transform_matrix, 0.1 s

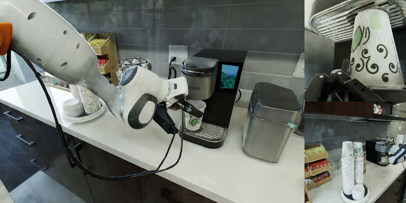R 731 -329 128, 73 -32 -60, 41 91 0, 81. Camera 178 -533 478, 70 53 -47, 59 -81 -3
matrix: -0.548 0.407 0.731 0.731 0.248 0.913 -0.323 -0.329 -0.799 0.004 -0.601 0.128; gripper: 0.081

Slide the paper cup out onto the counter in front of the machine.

matrix: -0.558 0.408 0.723 0.701 0.253 0.913 -0.320 -0.323 -0.790 0.004 -0.613 0.137; gripper: 0.080
